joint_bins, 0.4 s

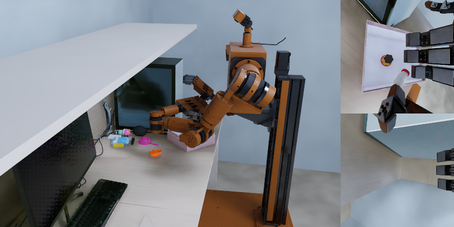R joints 84 -42 -142 -99 -118 86 130, 332 -435 150, 57 0 -82, -51 78 -35, 114, tips -129 -30 147, -226 -162 111, -203 -195 108, -176 -221 95. L joints -118 -105 -66 54 -86 -108 -69, 232 -50 116, 18 -1 -98, 1 -100 1, 29, tips -131 62 127, -137 108 120, -99 121 122, -76 146 112. Camera 139 1766 867, 12 -93 -34, -99 -13 0

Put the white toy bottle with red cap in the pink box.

128 128 128 128 128 128 128 255 128 128 128 128 128 128 128 128 128 128 128 128 112 110 122 80 141 159 116 59 128 128 128 128 128 128 128 128 128 128 128 128
